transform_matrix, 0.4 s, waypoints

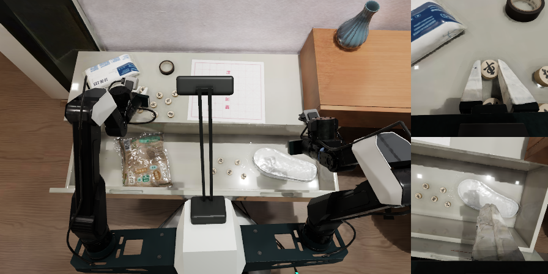R 236 -318 371, 48 4 -88, 9 -100 0, 0. L 501 243 294, 84 -22 -50, -25 -97 0, 24. Camera -27 -2 1230, 32 0 -95, -4 -100 -1
right matrix: 0.875 0.088 0.476 0.236 0.078 -0.996 0.041 -0.318 0.478 0.001 -0.878 0.371; gripper: 0.000
left matrix: 0.483 -0.253 0.838 0.501 -0.130 -0.968 -0.217 0.243 0.866 -0.004 -0.500 0.294; gripper: 0.024

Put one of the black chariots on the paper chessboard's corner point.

right matrix: 0.875 0.088 0.477 0.236 0.078 -0.996 0.041 -0.318 0.478 0.002 -0.878 0.371
left matrix: 0.486 -0.256 0.836 0.501 -0.130 -0.967 -0.220 0.241 0.864 -0.002 -0.503 0.315; gripper: 0.016
